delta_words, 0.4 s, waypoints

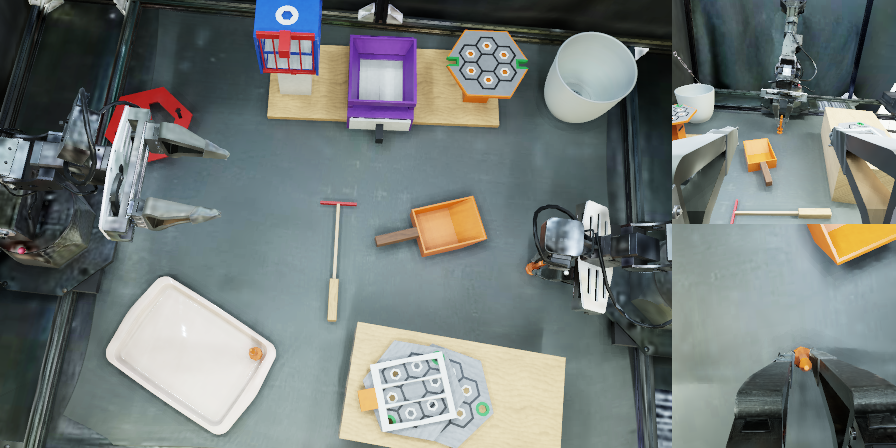R 317 882 208, -50 86 9, 16 -1 99, 8. L -129 644 248, 100 3 -8, -8 -6 -99, 65. Camera 916, 1 96 30, 100 -1 0

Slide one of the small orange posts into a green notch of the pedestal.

R left 3 up 33 away 7 tipaway 0 close 8 L right 0 tipaway 0
